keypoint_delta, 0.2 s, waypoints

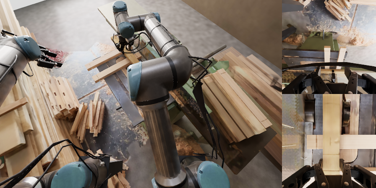R -110 702 698, 0 100 0, -82 0 -58, 52. L -416 496 434, 46 82 34, -59 0 81, 71. Camera 753, 0 90 44, 100 0 0

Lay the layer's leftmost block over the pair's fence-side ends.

R500491500514501510486501490 L500500500502500496497500503
